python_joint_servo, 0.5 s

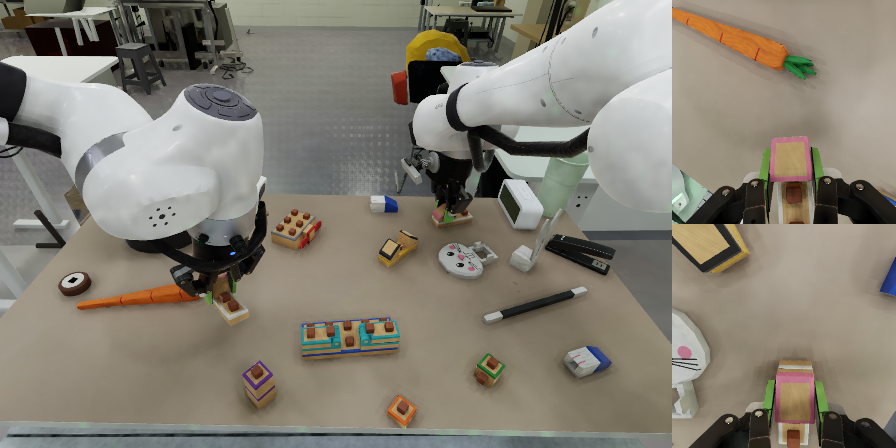R joints 34 30 -25 -98 15 125 -100, 651 -264 30, 0 -1 -100, 96 29 0, 32. L joints -31 -19 -8 -148 16 126 -82, 345 189 98, 15 22 -96, 60 -79 -9, 31. Camera -64 7 562, 78 -1 -62, -1 -100 1
right.servo_j([0.594, 0.532, -0.429, -1.705, 0.254, 2.176, -1.747])
right.gripper.move(0.032)
left.servo_j([-0.550, -0.340, -0.138, -2.577, 0.281, 2.196, -1.428])
left.gripper.move(0.031)

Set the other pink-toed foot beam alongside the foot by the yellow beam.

right.servo_j([0.598, 0.519, -0.433, -1.701, 0.249, 2.158, -1.744])
right.gripper.move(0.000)
left.servo_j([-0.611, -0.251, -0.069, -2.510, 0.217, 2.331, -1.035])
left.gripper.move(0.000)
